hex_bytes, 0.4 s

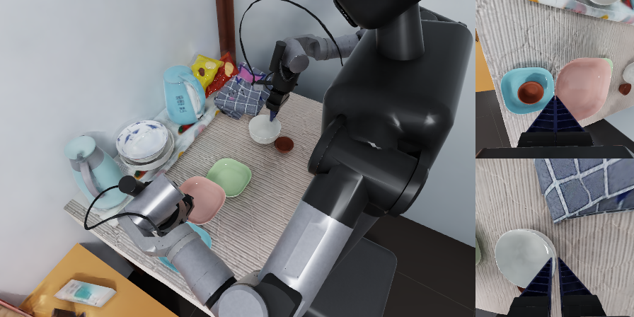R 133 841 830, -23 97 -4, 51 16 84, 14. L -154 772 364, 3 93 37, 50 -33 80, 2. Camera 894, 0 80 60, 100 0 0

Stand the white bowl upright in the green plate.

82F7ED7628037F3803FFF800800800800800800FFF
